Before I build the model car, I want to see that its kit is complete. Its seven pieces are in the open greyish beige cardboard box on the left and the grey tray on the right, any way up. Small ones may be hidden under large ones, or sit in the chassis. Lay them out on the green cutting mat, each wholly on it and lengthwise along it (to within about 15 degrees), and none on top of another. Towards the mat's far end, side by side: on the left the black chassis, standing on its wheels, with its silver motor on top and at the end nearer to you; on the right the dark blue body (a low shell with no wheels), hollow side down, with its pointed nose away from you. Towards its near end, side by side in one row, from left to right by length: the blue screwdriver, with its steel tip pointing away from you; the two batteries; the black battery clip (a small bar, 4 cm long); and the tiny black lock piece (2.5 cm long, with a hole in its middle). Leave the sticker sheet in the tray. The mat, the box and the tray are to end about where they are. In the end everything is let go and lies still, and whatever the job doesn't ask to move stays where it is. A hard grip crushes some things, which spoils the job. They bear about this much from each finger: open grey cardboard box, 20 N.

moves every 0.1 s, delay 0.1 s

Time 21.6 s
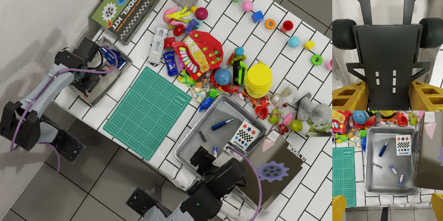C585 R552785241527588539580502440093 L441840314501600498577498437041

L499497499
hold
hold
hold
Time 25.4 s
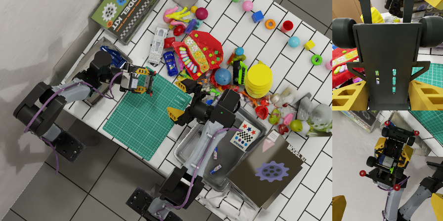C585 R515811294419533549476558422093 L499827309596522483478524405041

R494495501499500509500 L519483492519513483490
R494496501498500508500 L516488492516512486490
R494496501498500508500 L514491492514510487490
R494497500498499507500 L513493492513510489490
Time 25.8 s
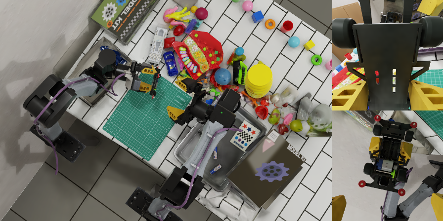C585 R514809294419531550474557422093 L504824309596512475473539412041

R495499500498499505500 L511496492510508491490
R497500499498500503500 L510496492510507491490
R499498498 L510497492509507491490
R499497498 L508499492508506493490
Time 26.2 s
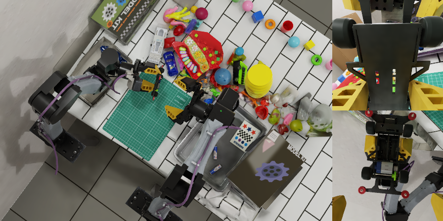C585 R513810295417527549472556422093 L506823308595508471470546416041

R499498498 L506499493506504494490
R499498498 L504499494505503495490
R500498498 L504500494505503496490
R499498498 L504501494504503497490
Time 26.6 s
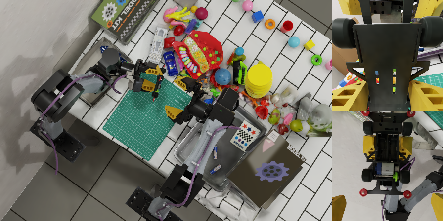C585 R513810295417527549471555421093 L507822308595507469470549419041

R500498498 L504502494504502497490
L503501495503502497490
L502500497503501497490
L500498499502500498490
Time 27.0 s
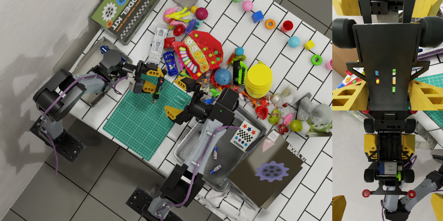C585 R513810295417527549471554421093 L508823307594506467468551420041

L500497500
hold
hold
hold
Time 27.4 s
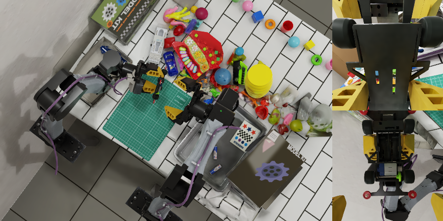C585 R513809295417527549471554421093 L508823306594505467469553421041

hold
hold
hold
hold
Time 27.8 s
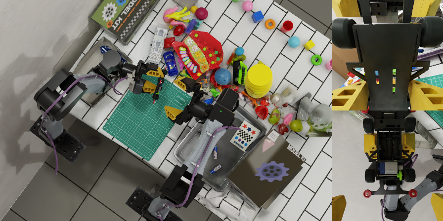C585 R513809295417527549471555421093 L508823306594505467469553421041

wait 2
R498502501
R496503501
R492505503
R489506507500500499500
R486506511
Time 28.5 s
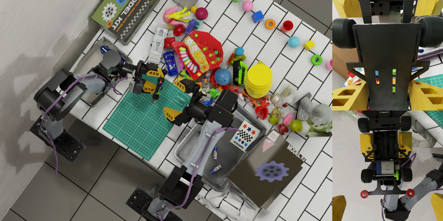C585 R512810294417527549470552420093 L508823306594505467469553421041

R486505514
R492504513502500498500
R494503513503501498500
R495504513503501497500
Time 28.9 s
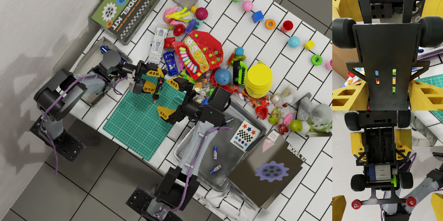C585 R507811295416527547471551419093 L508823306594505467469553421041

R494504512503501497500
R493503513503500497500
R494503512504500497500
R494503512504501497500
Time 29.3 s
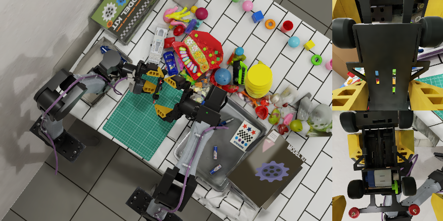C585 R504812297416527547470550419093 L508823306594505467469553421041

R495503511503501497500
R496501511504501497500
R498500510504500497500
R500501508504500497500
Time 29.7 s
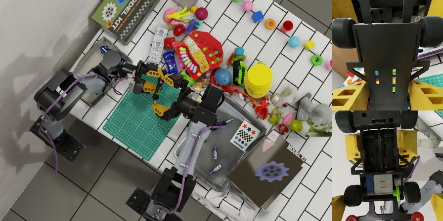C585 R503812298416527548470550419093 L508823306594505466469553421041

R500501507503500497500
R501501507503500497500
R501501507503500497460
R501500506503500497460
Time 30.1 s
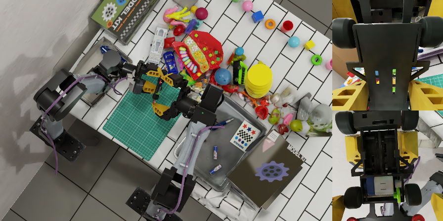C585 R503812298417527548470551419085 L508823306594505466468553421041

R500501505502500498460
R500501504501500499460 L501499502
R500501504501500499460 L501499502
R500501504 L501499502
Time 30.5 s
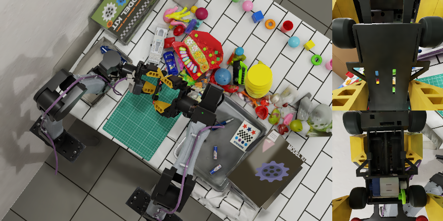C585 R503812299417527548470552420077 L508823306594505466468553421041

R500501504 L501499502
R500501503
R501501503
R501501503
R501501502
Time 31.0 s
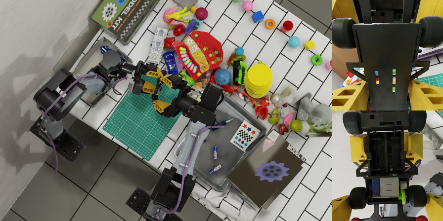C585 R502812299417527548470552420077 L507823306594505466468552421041

R501501502
R501501502
R501500502
R501500502
R501501502
R501501502
R501501502
R501501502 L501499501501500499519
R501500502 L501499501501500499519
R501500502 L501499500500500499518
R501499498 L498501499
R502499497498500503490 L496503499
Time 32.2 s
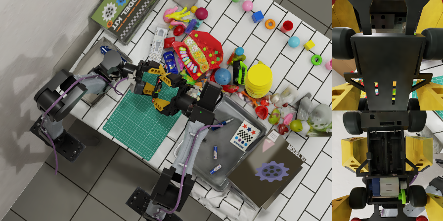C585 R502813301418529549473555421077 L509822306594505467470554421059

R501500496498500503490 L496504499
R501500496498500503490 L496505499
R500500496498500503490 L497505498
R499500496498500503490 L497506497
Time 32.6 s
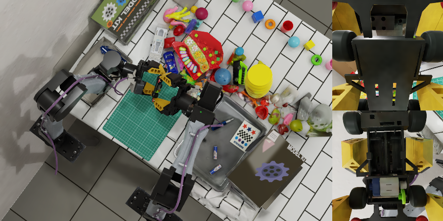C585 R502813301418529549473555421077 L509821306594504467470554421059

R499500496498500503490 L497506498
R499500497 L497506498
R499500497 L497506498
R499500497 L498506498
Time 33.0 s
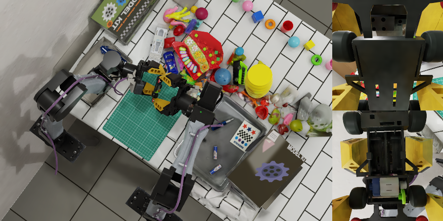C585 R502813301417528549472555421077 L509821306594504466470554422059

R500501498 L498505499
R500501498 L499503500
R500502498
R500502498
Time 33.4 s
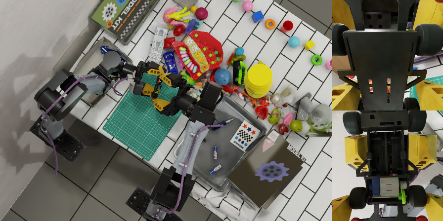C585 R502812300417528549472554421077 L508822306594504466469553421059

R500502498
hold
hold
hold
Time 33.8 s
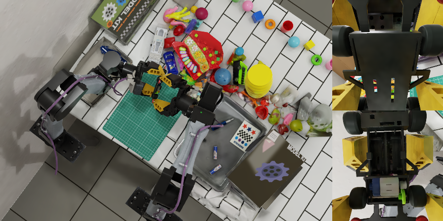C585 R502813300417528548471553420077 L508822306594504466469553421059

hold
L496500503
L492500505500499500500
L483500507
L477499508
R503498499 L472498508501498501500
R507497497 L471495508503496502500
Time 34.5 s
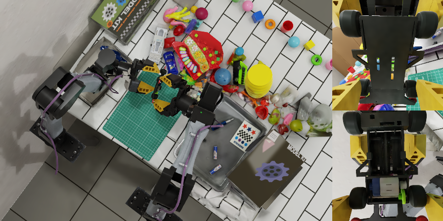C585 R502813300417528548471553420077 L503825309595505468470550419059

R512497494501499498490 L473494508504492505500
R514496493502499495490 L476494509505487508500
R509498495501496490490 L477500511505484512495
R502504496500493485490 L478508514504480516495
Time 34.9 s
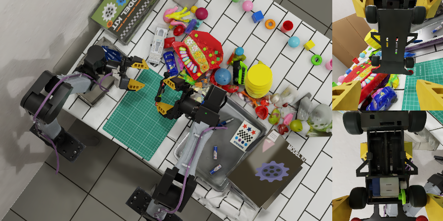C585 R505813297417529549470551419077 L495824312596509475474549417059

R495512498498491479490 L478514518504480520494
R492520498496490474490 L476517518504480523500
R489524498496489471490 L475518517504482526500
R488525499496489470490 L473518517504483528500
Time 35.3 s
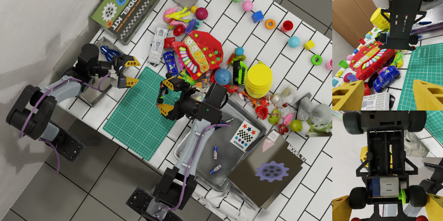C585 R506813296419539545481555418077 L489825316597523493482549415052

R490525499497489469490 L473515517505486529495
R493524500498490468490 L472512518506488530495
R495522501500489467490 L471511517506491531495
R497519502501489467490 L470511515505493532500
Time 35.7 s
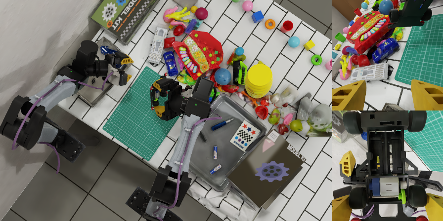C585 R501821295426559534503552415077 L482831321588547507482546413047

R498516503503489467490 L469510513505496532500
R499513504504489466490 L467510512504498532500
R500511505506489466490 L466510511503501533495
R501510506507489466490 L466512511501502533495
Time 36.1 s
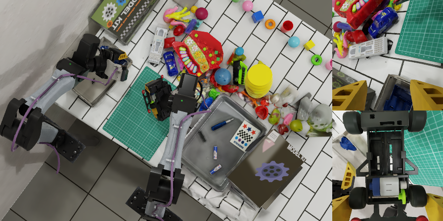C585 R496829293441578522528544415077 L475834327569571515474543414044

R502509507509489466490 L465515509499504534495
R503508507510489465490 L464515506498506534500
R503508507510489465490 L463513506497508533500
R504506509511489465490 L463511506496509533500
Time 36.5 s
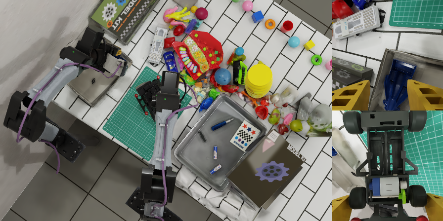C585 R493835291457589516546536419077 L469837331550586514463535414038

R505506511512489466490 L462510505495511532495
R506505511513490466490 L462509504494512532495
R506503513514490466490 L462507502492513531500
R506501514515490466490 L463506501492513529500
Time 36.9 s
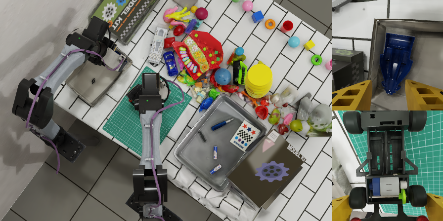C585 R490842289481597513566523428077 L462842337523597508448520417034

R506499516516490466490 L468503498492512524500
R506498517516491467490 L472500494493510520500
R508494518516493471490 L479497492495508514500
R509490519516495475490 L484495491496506510500
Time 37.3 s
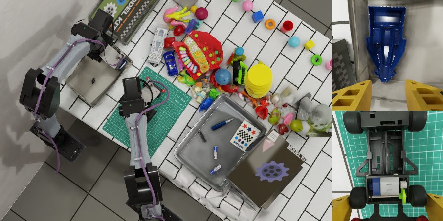C585 R487848288502599516578508438077 L456845340506600503439506421034

R512487519514497481490 L487494492496505508500
R512485518513499485490 L489494493497504507500
R511488518512499488490 L490494494497504506500
R509493516510500490490 L491495494497504505500
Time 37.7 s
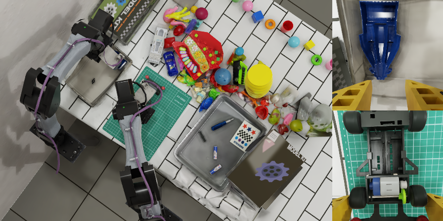C585 R488849289512597520581502441077 L454845339502600502438503422034

R508501515510500491490 L492495494497503505500
R507507515510500491490 L494497494497502504500
R507509514509500491490 L495499495498501502500
R507508516509500491490 L498501497
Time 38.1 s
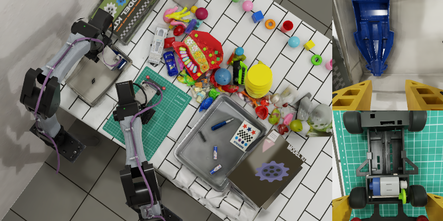C585 R488852289513597522581503441077 L453844338499600501436500423034

R506507517509500491490 L499501498
R506509516508500491490
R507510514506500491490
R507506514506500491490
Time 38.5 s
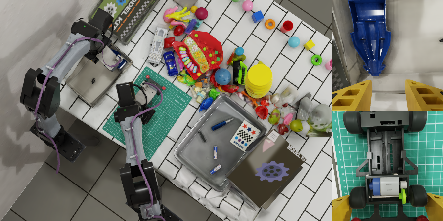C585 R488855290512596524581504441077 L452843338498600500435499424034

R507505513506500491490
R507508511505500491490
R507509510505500491490
R506510509504500491490
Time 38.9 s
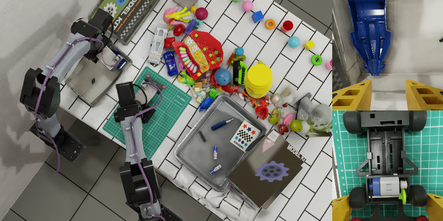C585 R488856291513596526581505441077 L452843338498600500435499424034

R506511508503500492490
R506510506503500492490
R505510505502499492490
R505509504502499492490
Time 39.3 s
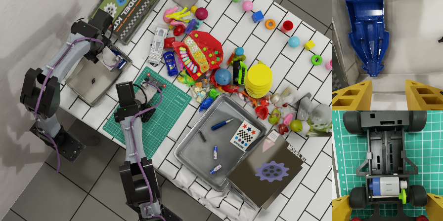C585 R489857293514595528581505441077 L452844337498600499435498424034

R505509503501499493490
R505509503501499493517
R504508503501500493517
R504507503501500494515
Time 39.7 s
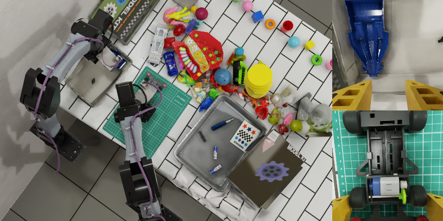C585 R489858293515595528581504442084 L452844337498600499435498424034

R504500505502500494500
R504494507504500496500
R504495505503501497500
R503496504
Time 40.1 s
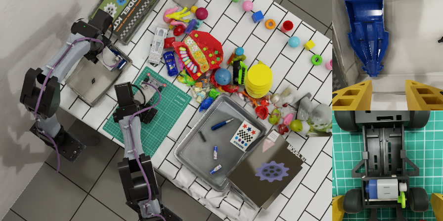C585 R489860293519594527582501442092 L452844337498600499435498424034

R501497502
R500498501
R499498501
R499498501
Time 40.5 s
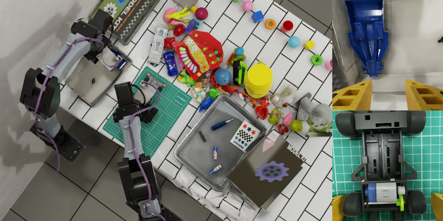C585 R490859293521594529581500442092 L452844337498600499435498424034

R499498501
R499498501
R499498501
R499498501
R499498501
R499498501
R499498501
R499498501
R499495500
R499492500
R498485498
R497477497
R495466495500500502500
R494456492500500503500
R498453490497501507500
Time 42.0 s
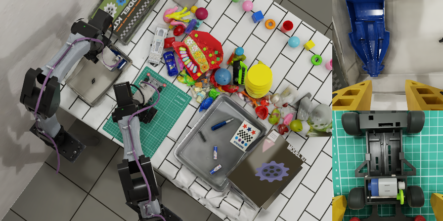C585 R490856293521594528582499442092 L452844337498600499435498424034

R501457486493501511500
R506467484488501517500 L505502497
R510476481484501521500 L509504494
R512480480483500525500 L516510488
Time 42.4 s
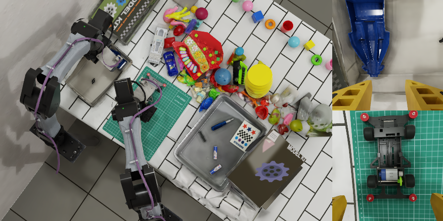C585 R489845293513596526581505441092 L452844337498600499435498424034

R508481479483499527500 L521514483
R503484478484498529495 L524516482
R501486478485498531495 L522515486
R500490479486498532495 L515513495
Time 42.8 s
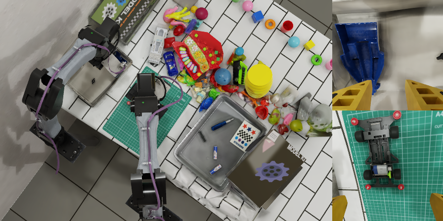C585 R495838291492598516576517437090 L456849332497600498434496425034

R500491479487499533500 L510513499
R499489481490500534500 L507514501
R497486482492501534500 L506516500
R497483484495502535500 L505516499
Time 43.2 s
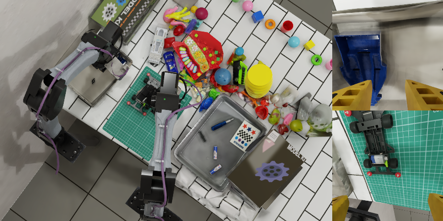C585 R499835287467594510568531434087 L458852331498600500435499424034

R497481486497503535500 L505516499
R497480487499504536495 L504513498
R498479488500506536495 L504511498
R498477489502507535495 L500511495498500502500
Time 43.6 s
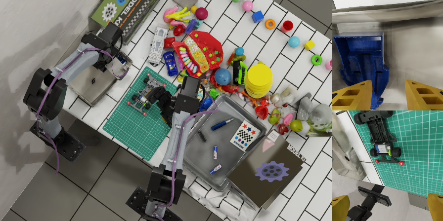C585 R502831285445582512554547430084 L458854332499600502435501424034

R498477489503508535500 L497511493497500502500
R498479488504509535500 L495510490497500502500
R498480486504510536500 L495508489
R499478488506511535500 L495506488
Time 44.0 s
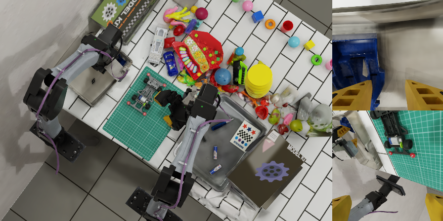C585 R506826284428566522535562430081 L457856330498600500435499424034

R501475490508513534500 L494502489
R502473492510513532495 L493502488
R503471493511514530495 L495500489
R502471496511512525500 L495498491
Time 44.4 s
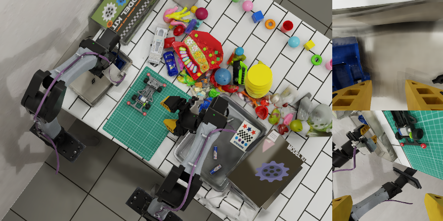C585 R507824281418547533514571431079 L455857326497600498435497424034

R501472497510510520500 L495497492
R500474500509507514500 L495497493
R499476500508506511500 L495498493
R499479499506505509500 L497499496
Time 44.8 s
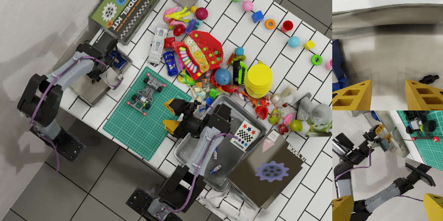C585 R508821280415533541496575434076 L452857323497600499435497424034

R499480498505504508500 L498499498
R500482498505504508500 L501497501
R500482498504504507500 L501494501
R499484498504504507500 L504488503
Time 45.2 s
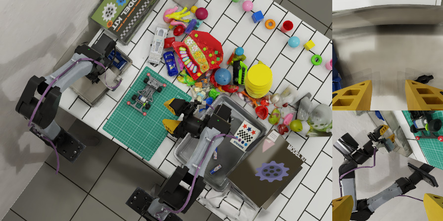C585 R508820281415530543494577436076 L451857322497600499436497424034

R498487499502502506500 L506482504500500499500
R498492500501501505500 L509481509499500498517
R499497500499501503500 L511483511498500498517
L509489507497500499509
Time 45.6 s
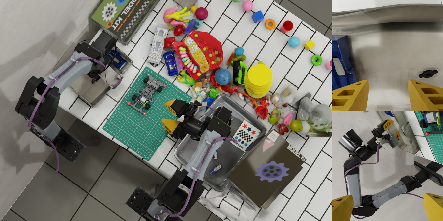C585 R508816280415524546489579439076 L453853324499600501436500424045

L507496503495500500518
R500502499 L506502499493501500518
R500502499 L507504500492501500509
R500502499 L508504500492501500500
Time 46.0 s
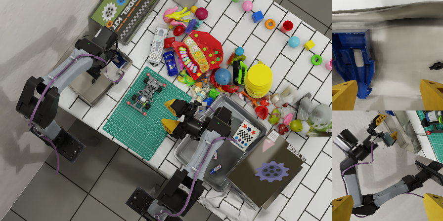C585 R508816280415524547488579439076 L455850328500600503436503423067

L507504499493501499500
L507504498493501499507
L508504498493501499507
L508504498493501499505
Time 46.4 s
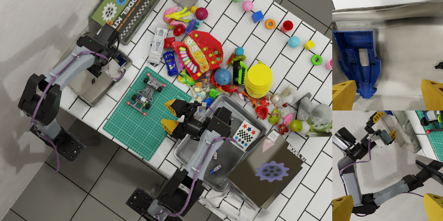C585 R508816280415524547487577438076 L456850330500600503436502423072

L506505496493501499500
L504505494493501499500
L504505493493501499500
L504505494493501499500
L504505494493501499500
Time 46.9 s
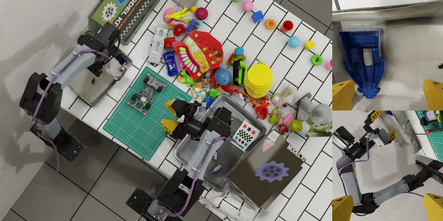C585 R508816280415524547487577438076 L457850330501600502436502423075

L503505494494501499500
L502502495496501500500
L501500497
hold
